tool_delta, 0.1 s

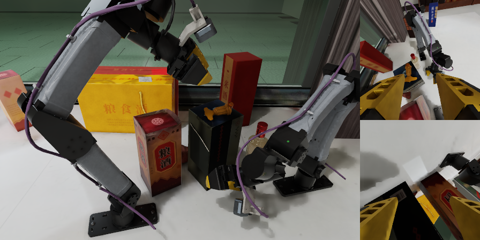R 121 527 460, -69 67 26, -71 -56 -42, 90. L 61 185 505, 84 54 9, 3 12 -99, 56. Camera 619, 0 54 84, 100 0 0

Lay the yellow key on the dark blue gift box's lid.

R500500500500500500499 L506499497501504503501
